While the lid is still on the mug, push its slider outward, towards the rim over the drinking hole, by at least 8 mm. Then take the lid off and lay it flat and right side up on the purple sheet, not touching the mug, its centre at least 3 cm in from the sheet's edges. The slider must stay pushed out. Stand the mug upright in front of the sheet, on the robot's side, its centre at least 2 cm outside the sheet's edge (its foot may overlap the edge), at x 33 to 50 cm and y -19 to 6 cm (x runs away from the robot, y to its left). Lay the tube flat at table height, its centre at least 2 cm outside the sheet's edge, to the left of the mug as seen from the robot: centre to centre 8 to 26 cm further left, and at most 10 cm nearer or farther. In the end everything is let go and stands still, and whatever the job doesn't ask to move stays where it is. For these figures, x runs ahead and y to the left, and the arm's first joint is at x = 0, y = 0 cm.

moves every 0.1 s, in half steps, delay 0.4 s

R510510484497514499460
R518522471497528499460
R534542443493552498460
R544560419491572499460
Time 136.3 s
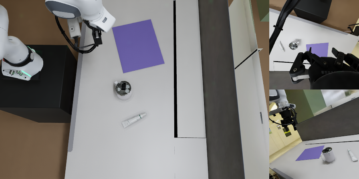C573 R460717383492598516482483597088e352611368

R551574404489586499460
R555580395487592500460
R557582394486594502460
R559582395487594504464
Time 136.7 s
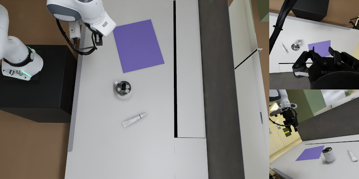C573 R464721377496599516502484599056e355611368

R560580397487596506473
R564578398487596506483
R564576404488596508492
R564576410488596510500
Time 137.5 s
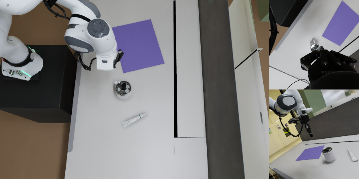C573 R479743349503600504584496555001e379614366

R526570464496550501500
R518556477496540501500
R513532488498526501500
R511514494498514501500
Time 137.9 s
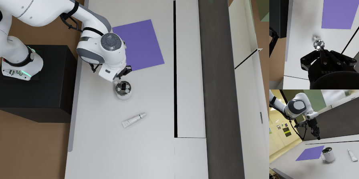C573 R485755340500600502599500517001e391619363

R510502497498508501500
R508498498
R505498496
R503498495
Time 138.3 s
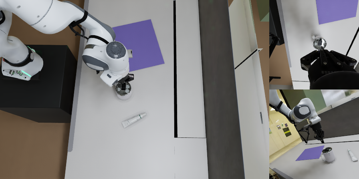C573 R486762338500600501600500502001e398622362

R501500496
hold
hold
hold
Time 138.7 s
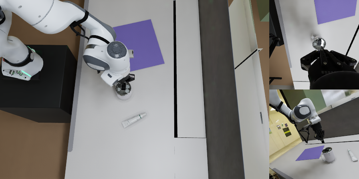C573 R487762338500600500600500500001e399622363

hold
hold
hold
hold
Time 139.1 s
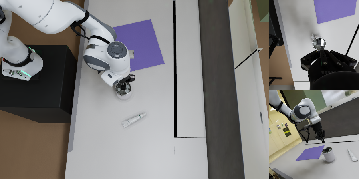C573 R487762338500600500600500499001e399623363

R496522495500502500500
R496546489500504500500
R498570486500506500500
R501586483501508497500
R507580487501506496500
R510568493501504496500
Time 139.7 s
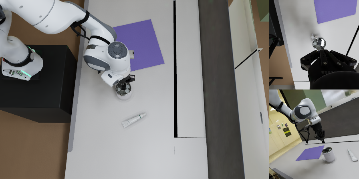C573 R486763337499600500600501499001e401624363

R513550496503504495500
R514536498502504493500
R513526500502502493500
R511524501502502493500
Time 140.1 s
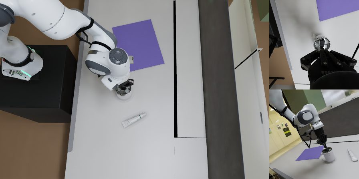C573 R485775335497600499600503497001e406628362

R509516503504502492500
R509514503505502494500
R508514504505502494500
R508514504503500495500
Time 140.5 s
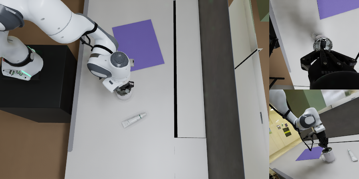C573 R485779335497600499600503497001e410630361

R508514504503500495500
R508514504503500495500
R506514505
R501514504
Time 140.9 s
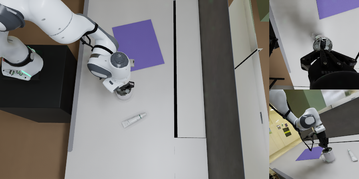C573 R486779335497600499600503496001e410631361

R501512504
R501512504
R501512504
R499512503
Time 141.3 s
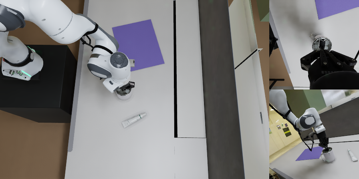C573 R486779335499600499600501495001e410631361

R499512503
R499512503
R499512509
R498510513
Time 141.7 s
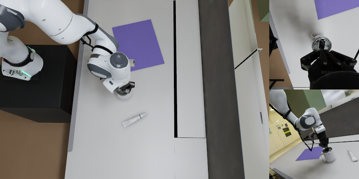C573 R487779335499600499600501495001e410631361

R499510517
R498510521
R497508524
R496508527
R496506528
R495506531
R493506532
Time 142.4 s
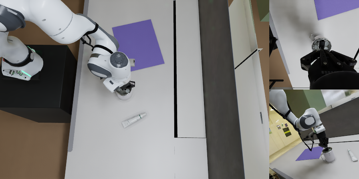C573 R487779336500600500600500496001e410631361

R493504532
R491504526
R490504522
R489494518
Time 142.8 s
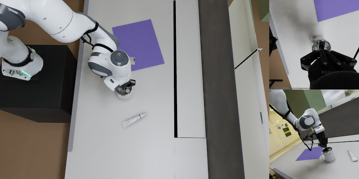C573 R488779338500600500600500497001e410631362

R488486516
R487478512500502500518
R486470509501502502518
R485464500501502502540
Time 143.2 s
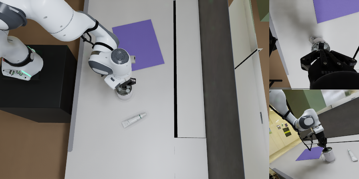C573 R488779340500600500600500497001e410631363

R484458495501502502531
R483458493501502502523
R483460493501502502513
R482464495
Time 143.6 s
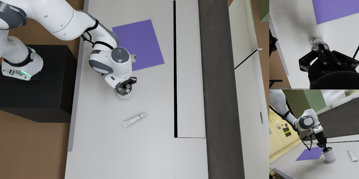C573 R489779341500600500600500497022e410631363

R480468496
R480468496
R480470496
R482470497
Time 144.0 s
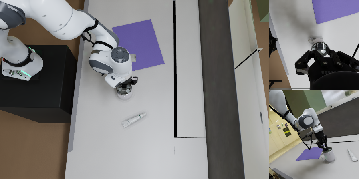C573 R489778340501600500600499497044e409630363

R487478500
R492486502
R496496501
hold
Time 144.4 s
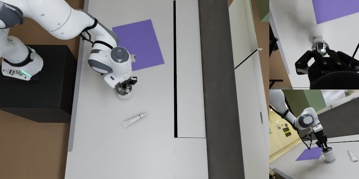C573 R488776340500600500600500496044e408629363

R502508499
R504506499
R506506498
R505506496
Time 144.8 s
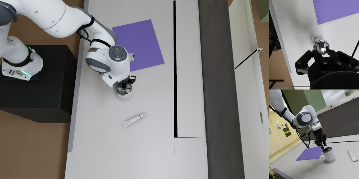C573 R486773340499600500600501496044e406627363

R505506496
R505506496
R505506496
R508506498
R508504498
R510502497
R510500497
R508500498
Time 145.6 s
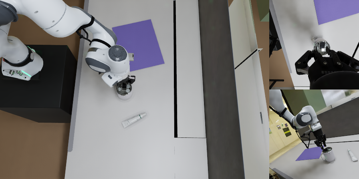C573 R486774340499600500600501496044e406627364

R504500499
hold
hold
hold
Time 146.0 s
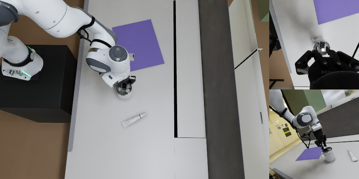C573 R486774340499600500600501496044e406627364

R505514488
R508530479500502500500
R507538481
R506542486
R504538492
R505534496
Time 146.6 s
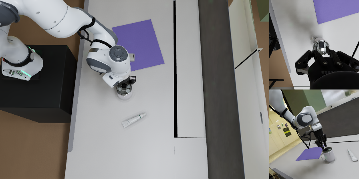C573 R487775339500600500600500496044e407629363

R504520499
R504510501
R503508501
R499508503
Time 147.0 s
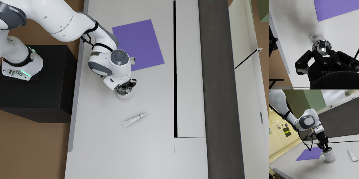C573 R487781337499600498600501495044e411631363

R499506503504500499494
R497506503504500499494
R497504503504502499489
R497502505504502501492
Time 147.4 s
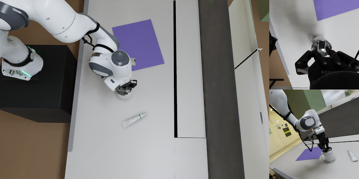C573 R488781337499600498600501496044e412632363

R496500508504500501465
R494500506503500501470
R494500506503500501472
R494500506503500501472
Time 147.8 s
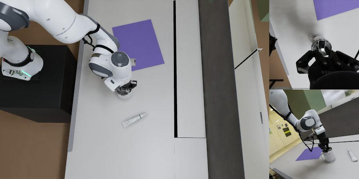C573 R488781336500600499600500495031e412632362

R494500508503500501472
R494500508
R494500506
R494500506
R494500506
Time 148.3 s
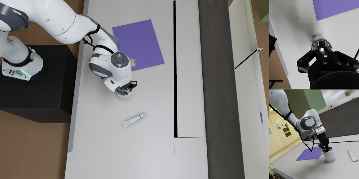C573 R488781336500600500600500495028e412632362

R494500508
R494500506
R494500506
R494500506
R494500506
R494500506
R499484503
R504466499
R506430505
R506396511
R512398559
R517412608
R519444651
R517470673
R515496674495504504490
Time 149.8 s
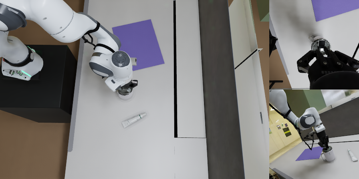C573 R491775338501600501600499496028e409630364

R518512662495504504490
R520550636495504504490
R526584615495504504490
R527616578494504502490
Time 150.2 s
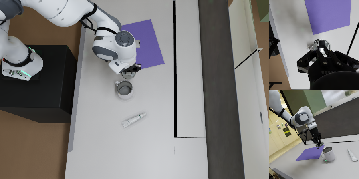C573 R495770363501600502600499497028e407628371

R528634550494506500490
R524622524496506499490
R524604509495506497490
R524568503497506497490
